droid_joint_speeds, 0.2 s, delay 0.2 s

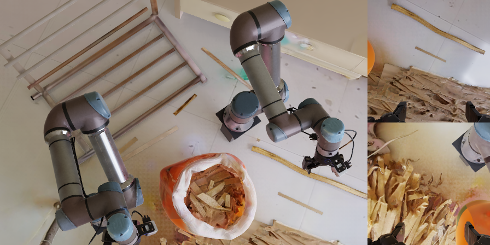R joints 77 -140 121 -85 -92 -64, 230 -313 634, 23 -7 -97, -76 62 -23, 88. L joints 79 -116 123 -119 -91 24, 411 445 592, 37 -9 -92, 53 83 14, 87. Camera 278 -132 2172, -21 15 -97, 57 82 0

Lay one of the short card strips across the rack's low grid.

[1.30, 0.01, 0.21, 0.01, -0.09, 0.02, 0.00, 0.05, 0.47, 0.14, -0.40, -0.07, 0.95, 0.01]
